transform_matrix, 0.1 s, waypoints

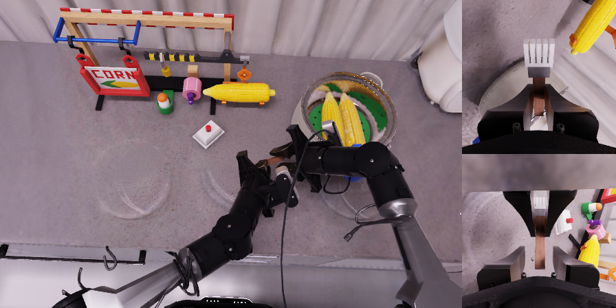R 409 -119 141, 30 65 -70, 60 45 66, 35. L 390 -82 136, 80 -30 -51, 59 43 68, 12. Camera 139 0 772, 40 -1 -91, 3 -100 2
right matrix: -0.741 0.602 0.297 0.409 0.621 0.446 0.645 -0.119 0.256 0.663 -0.704 0.141; gripper: 0.035
left matrix: -0.021 0.594 0.804 0.390 0.851 0.434 -0.298 -0.082 -0.525 0.678 -0.515 0.136; gripper: 0.012

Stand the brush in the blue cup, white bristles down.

right matrix: -0.743 0.596 0.304 0.408 0.621 0.445 0.645 -0.119 0.249 0.668 -0.701 0.142; gripper: 0.000
left matrix: -0.019 0.592 0.806 0.391 0.849 0.435 -0.300 -0.082 -0.528 0.678 -0.511 0.135; gripper: 0.000
